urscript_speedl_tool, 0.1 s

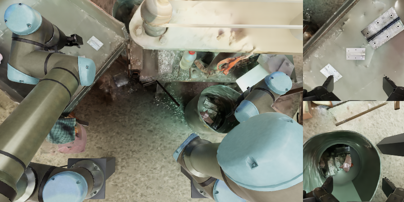R 393 888 131, -7 99 -15, -63 -16 -76, 87. L -323 741 368, -4 97 25, -98 0 -18, 88. Camera 1351, 2 98 19, 100 -2 0

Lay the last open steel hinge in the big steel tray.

speedl(in_tool([0.000, 0.000, 0.000, 0.00, 0.00, 0.00]), a=5) # right
rq_move(0) # right
speedl(in_tool([0.002, -0.004, 0.006, 0.00, 0.00, 0.00]), a=5) # left
rq_move(1) # left
